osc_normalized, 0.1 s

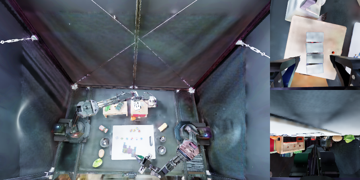R -189 -32 49, 52 77 -36, -83 56 0, 0. L 203 -34 155, 5 -26 -96, -98 -21 1, 62. Camera -205 19 1252, 44 -2 -90, 2 -100 4

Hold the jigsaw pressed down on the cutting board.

[0.000, 0.000, 0.000, 0.000, 0.000, 0.000, 1.00, -0.075, -0.009, 0.028, 0.004, -0.002, -0.076, -1.00]
